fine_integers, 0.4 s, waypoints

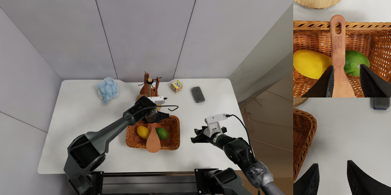R 209 -235 200, 52 17 -84, 29 -96 -2, 35. L 276 -19 161, 7 -18 -98, -5 -98 18, 34. Camera 20 33 915, 46 -2 -89, -3 -100 1
20919,-23517,19950,-28874,-4140,-8506,3475,27553,-1882,16121,29573,-619,1139,3396

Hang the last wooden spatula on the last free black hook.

20186,-24621,19982,-29328,-3925,-8027,3447,27491,-1879,16231,29684,-728,1189,3400
